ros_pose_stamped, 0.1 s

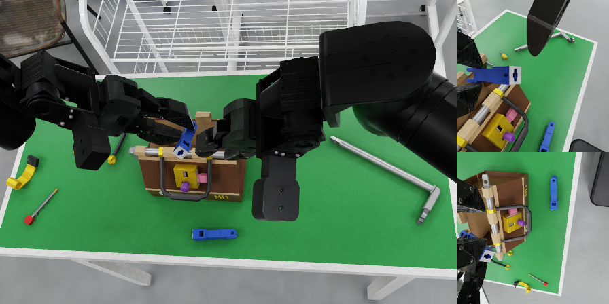R 428 -48 298, 10 56 -82, -13 83 55, 33. L 486 18 264, 12 -61 -79, -40 70 -59, 20. Camera 157 -198 915, 40 19 -90, 10 -98 -16
right_pose: {position: {x: 0.4283, y: -0.0482, z: 0.2976}, orientation: {x: -0.049, y: 0.953, z: 0.291, w: 0.065}}
right_gripper: {position: 0.0325}
left_pose: {position: {x: 0.4856, y: 0.0181, z: 0.2639}, orientation: {x: 0.214, y: -0.921, z: 0.326, w: 0.013}}
left_gripper: {position: 0.0198}

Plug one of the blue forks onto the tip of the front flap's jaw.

right_pose: {position: {x: 0.4337, y: -0.0475, z: 0.3067}, orientation: {x: 0.029, y: 0.951, z: 0.306, w: 0.040}}
right_gripper: {position: 0.0332}
left_pose: {position: {x: 0.4870, y: 0.0171, z: 0.2654}, orientation: {x: 0.213, y: -0.920, z: 0.328, w: 0.013}}
left_gripper: {position: 0.0000}
